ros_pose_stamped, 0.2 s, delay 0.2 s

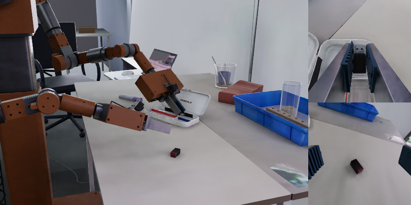R 380 -394 88, 93 -1 -36, 9 -96 27, 88. L 523 -185 51, 38 -66 -64, -87 -50 0, 14. Camera 144 -1127 401, 28 91 -30, 96 -29 0
right_pose: {position: {x: 0.3803, y: -0.3936, z: 0.0881}, orientation: {x: 0.816, y: 0.115, z: 0.560, w: 0.083}}
right_gripper: {position: 0.0880}
left_pose: {position: {x: 0.5233, y: -0.1851, z: 0.0509}, orientation: {x: 0.785, y: -0.453, z: 0.365, w: 0.212}}
left_gripper: {position: 0.0137}

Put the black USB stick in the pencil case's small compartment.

right_pose: {position: {x: 0.3812, y: -0.3957, z: 0.0863}, orientation: {x: 0.816, y: 0.116, z: 0.560, w: 0.083}}
left_pose: {position: {x: 0.5269, y: -0.1897, z: 0.0461}, orientation: {x: 0.787, y: -0.452, z: 0.364, w: 0.211}}
left_gripper: {position: 0.0000}
